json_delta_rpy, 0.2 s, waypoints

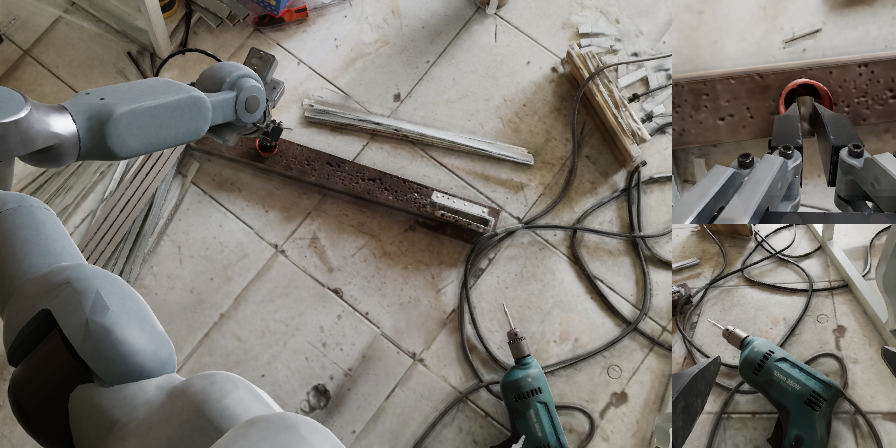R 301 -205 229, 80 14 -58, 16 -99 -3, 101. L 374 470 85, 17 6 -98, 34 -94 0, 11. Camera 110 35 1441, 17 17 -97, 70 -71 0

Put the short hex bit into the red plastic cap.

{"left": {"position": {"x": 0.7, "y": -1.9, "z": 0.0}, "rotation": {"roll": -0.2, "pitch": 0.1, "yaw": 0.2}, "grip": 0.00}}
